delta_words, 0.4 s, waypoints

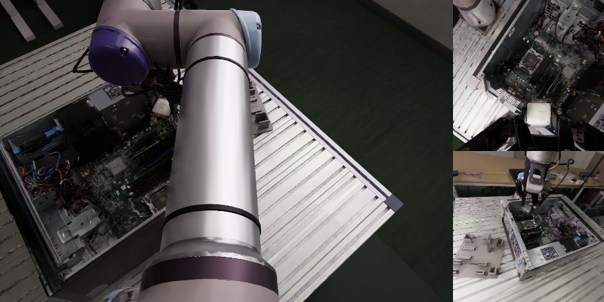R -138 564 440, -1 100 0, -95 -1 31, 42. Camera 824, 1 87 49, 100 -1 0

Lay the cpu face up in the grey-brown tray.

R right 50 down 58 away 129 ccw 25 close 12
